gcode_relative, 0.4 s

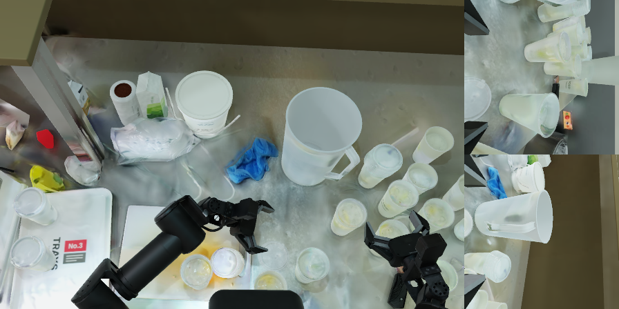R 359 -326 293, 93 26 -26, 28 -96 1, 107. L 357 -75 98, -12 -87 -48, -99 15 -1, 107. Camera 22 42 1268, 44 1 -90, 5 -100 1

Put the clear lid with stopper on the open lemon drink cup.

T2 G91 G1 X-23.9 Y3.7 Z-34.0 A11.5 B-2.0 C-13.0 S106.4
